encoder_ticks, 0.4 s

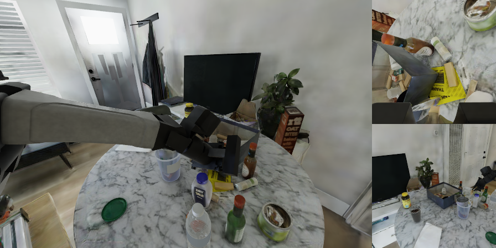R joints -21 126 101 -23 -3 59, 546 -164 172, 65 -20 -73, -75 -26 -60, 13. Camera 224 -354 511, 67 59 -45, 64 -77 -5
1805,3476,3194,1791,2014,2714,13

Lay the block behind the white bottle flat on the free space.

1863,3145,2661,2158,2080,2874,0
